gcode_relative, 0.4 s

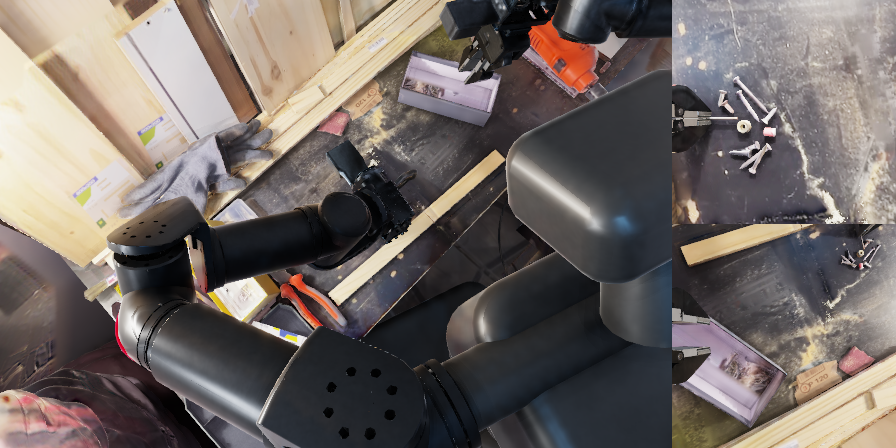R 415 -205 145, 4 26 -97, 99 -14 0, 20. L 255 63 18, 2 0 -100, 11 -99 0, 1. Camera 63 232 956, 24 -12 -96, -44 -90 0

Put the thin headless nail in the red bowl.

T1 G91 G1 X0.0 Y0.0 Z0.0 A0.0 B0.0 C0.0 S19.0
T2 G91 G1 X-8.1 Y43.7 Z42.4 A1.0 B-10.3 C-11.7 S0.0
